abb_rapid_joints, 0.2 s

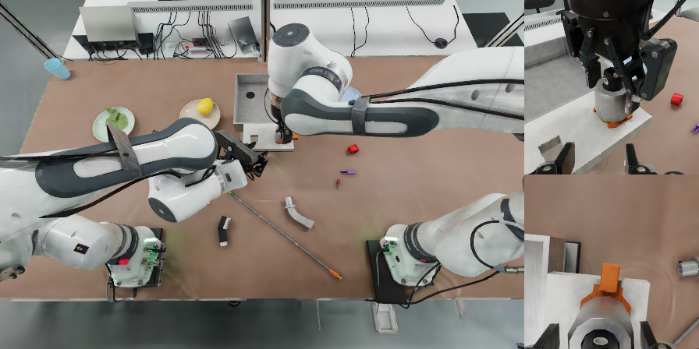R joints 36 7 20 -107 -5 113 142, 339 -43 294, 0 -2 -100, -99 -14 0, 66. L joints -22 -22 -39 -145 105 171 -127, 259 33 318, 66 -54 -53, -63 -78 0, 42. Camera -54 20 937, 35 1 -94, -1 -100 -1
T_ROB_R: MoveAbsJ [36.0,7.2,19.8,-106.9,-5.1,113.4,141.6], vmax, fine, tool0;
T_ROB_R: g_MoveTo 66.2;
T_ROB_L: MoveAbsJ [-22.2,-21.9,-39.5,-145.2,105.1,171.3,-127.1], vmax, fine, tool0;
T_ROB_L: g_MoveTo 42.3;

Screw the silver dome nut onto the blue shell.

T_ROB_R: g_MoveTo 62.3;
T_ROB_L: g_MoveTo 40.2;
